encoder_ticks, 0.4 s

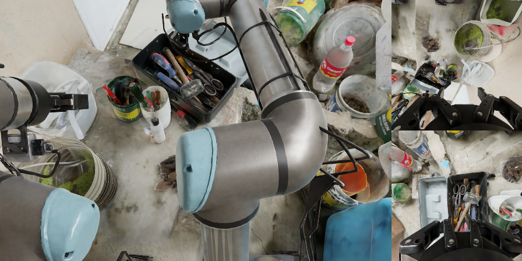R joints 99 -58 67 -102 -97 -38, 698 -1 350, 5 -12 -99, -73 67 -12, 40. L joints 72 -127 112 -103 -82 -16, 371 270 569, 48 0 -88, -1 100 0, 88. Camera 75 13 1112, 39 -3 -92, -3 -100 2
3172,1392,2814,893,940,1613,40,2869,604,3322,880,1120,1865,88

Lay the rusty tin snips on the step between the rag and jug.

3160,1453,2949,692,929,1624,40,2869,604,3322,880,1120,1865,88
